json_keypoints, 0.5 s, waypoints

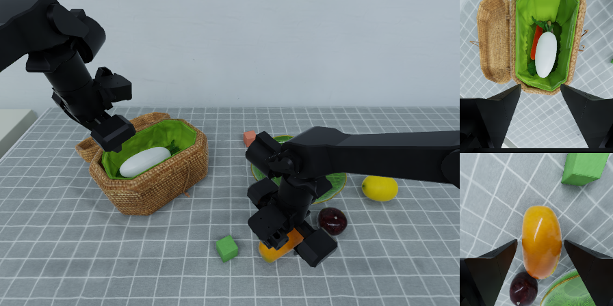R 287 -93 39, 1 1 -100, 84 55 1, 79. L 423 267 192, 16 -1 -99, -68 -73 -10, 66. Camera 19 21 532, 73 -1 -69, -2 -100 0
{"right": {"points": [285.6, -94.1, 159.1, 245.3, -120.0, 38.4, 328.1, -65.5, 39.7]}, "left": {"points": [403.8, 268.5, 310.7, 393.9, 235.4, 188.0, 452.1, 298.1, 196.5]}}

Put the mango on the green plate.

{"right": {"points": [285.6, -94.6, 152.9, 272.3, -102.9, 32.7, 301.2, -83.9, 33.1]}, "left": {"points": [403.7, 268.3, 310.7, 393.7, 235.2, 187.9, 452.2, 298.4, 196.6]}}
